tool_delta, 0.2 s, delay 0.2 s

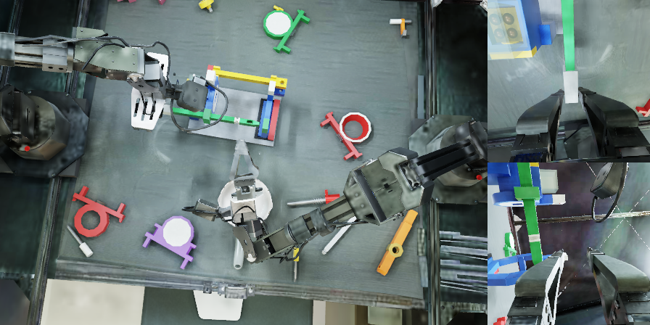R -4 870 240, -18 -27 95, -2 -96 -27, 28. L -185 910 335, -1 100 1, -17 1 -99, 16. Camera 1031, 0 97 23, 100 0 0

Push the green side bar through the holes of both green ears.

R500500500500500500501 L504500500497500501484
